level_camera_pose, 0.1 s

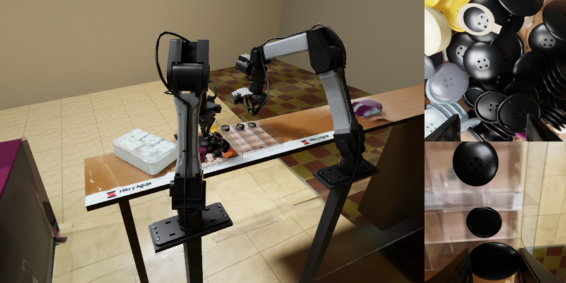R 169 500 1003, -6 100 8, -38 -9 92, 35. L -46 511 849, 1 100 7, 80 3 -60, 49. Camera 578, 0 55 84, 100 0 0
R542625501494600508462491592035 L489628462501600507580503440049

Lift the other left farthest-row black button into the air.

R542626501495600507461492592028 L488630462500600503579502439050
